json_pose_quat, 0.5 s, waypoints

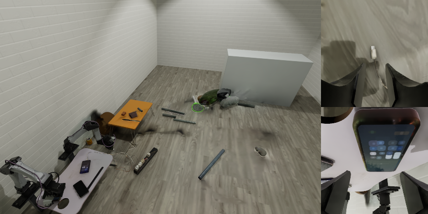R 235 -136 312, -13 17 -98, -91 -42 5, 86. L 262 560 50, 24 56 -79, 92 -40 0, 34. Camera 1237 -589 1611, -23 79 -56, 96 28 0
{"right": {"position": [0.235, -0.136, 0.312], "rotation": [0.036, -0.836, 0.538, 0.103], "gripper": 0.086}, "left": {"position": [0.262, 0.560, 0.050], "rotation": [0.177, -0.791, -0.520, -0.268], "gripper": 0.034}}

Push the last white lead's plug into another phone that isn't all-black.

{"right": {"position": [0.233, -0.157, 0.313], "rotation": [0.042, -0.846, 0.526, 0.079], "gripper": 0.087}, "left": {"position": [0.262, 0.570, 0.037], "rotation": [0.202, -0.769, -0.537, -0.282]}}
